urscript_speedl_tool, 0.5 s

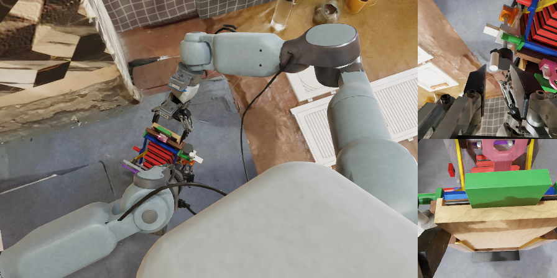R -133 967 297, -35 73 -59, -87 -2 49, 95. L -65 850 178, 16 89 43, -98 9 18, 25. Camera 1202, 0 96 29, 100 0 0

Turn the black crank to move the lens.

speedl(in_tool([0.000, 0.000, 0.000, 0.00, 0.00, 0.00]), a=5) # right
rq_move(46) # right
speedl(in_tool([-0.029, -0.004, 0.011, -0.06, -0.09, 0.16]), a=5) # left
rq_move(193) # left
